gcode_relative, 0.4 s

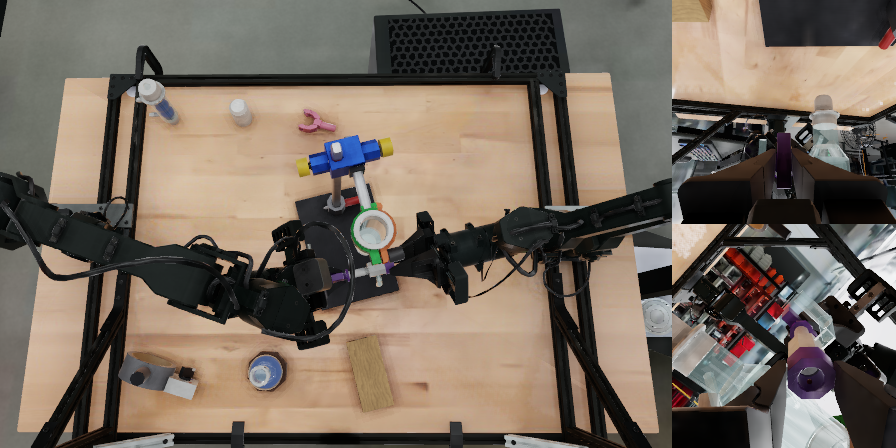R -67 -89 227, -23 97 0, -69 -17 70, 23. L -88 0 227, 19 -74 -65, 97 24 0, 10. Camera -160 -3 949, 21 1 -98, 0 -100 -1

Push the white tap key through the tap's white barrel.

T1 G91 G1 X0.0 Y0.1 Z0.4 A-0.5 B0.0 C0.7 S0.0
T2 G91 G1 X0.9 Y-5.9 Z-0.6 A0.0 B0.0 C0.0 S0.0
